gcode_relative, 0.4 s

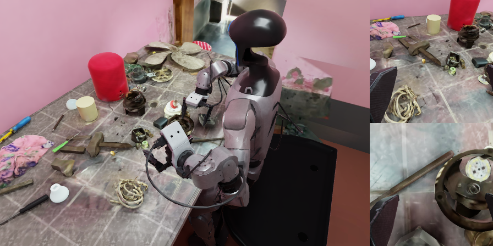R 196 -10 83, 3 50 -87, 100 0 4, 82. L 165 284 260, 89 -37 -25, -37 -93 4, 82. Camera -98 658 769, 32 -65 -69, -89 -45 0

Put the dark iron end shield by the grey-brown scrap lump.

T1 G91 G1 X0.1 Y7.8 Z-22.2 A0.2 B0.5 C0.2 S36.4
